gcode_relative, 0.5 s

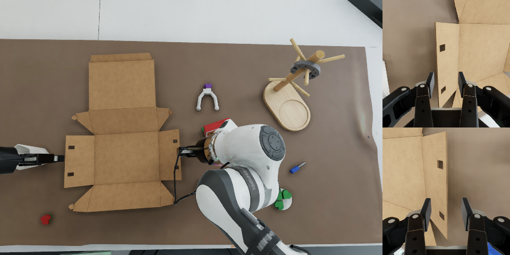R 479 3 85, -3 49 -87, 5 -87 -49, 42. L 455 431 87, 2 -49 -87, 6 -87 49, 42. Camera 462 0 751, 15 -2 -99, 1 -100 2

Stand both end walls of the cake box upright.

T1 G91 G1 X-0.9 Y1.5 Z-1.2 A0.0 B0.0 C0.0 S42.3
T2 G91 G1 X-0.9 Y-0.4 Z-1.5 A0.0 B0.0 C0.0 S42.3
